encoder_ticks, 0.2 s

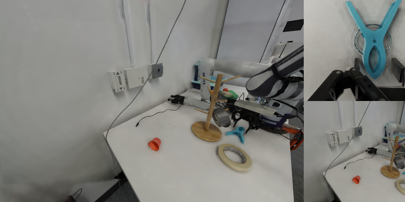R joints -20 38 -8 -112 29 144 45, 538 -253 18, 5 19 -98, 99 -10 3, 54. Camera 519 411 454, 71 -54 -45, -63 -77 -6
1823,2486,1957,771,2376,3688,2564,54

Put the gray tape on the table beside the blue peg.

1825,2451,1959,739,2385,3695,2550,54
